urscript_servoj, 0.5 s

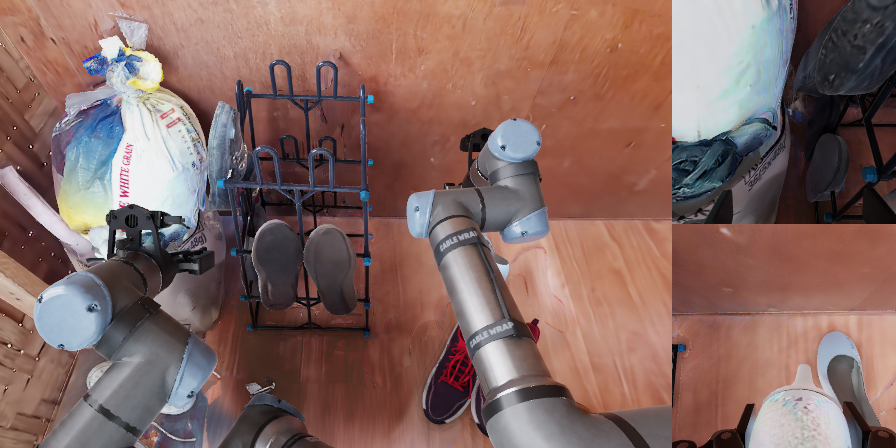R joints -83 -94 -99 -60 86 5, 603 -287 278, 31 -3 -95, 1 -100 4, 62. L joints -29 -43 -120 -81 54 51, 377 283 413, 68 1 -73, 1 -100 0, 88. Camera -3 0 1065, 56 1 -83, 3 -100 0
servoj([-1.4411, -1.6383, -1.7193, -1.0466, 1.5013, 0.0898]) # right
rq_move(74) # right
servoj([-0.5128, -0.7581, -2.0948, -1.4194, 0.9463, 0.8918]) # left
rq_move(0) # left

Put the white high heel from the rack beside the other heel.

servoj([-1.4365, -1.8617, -1.8436, -0.8094, 1.4797, 0.0929]) # right
rq_move(189) # right
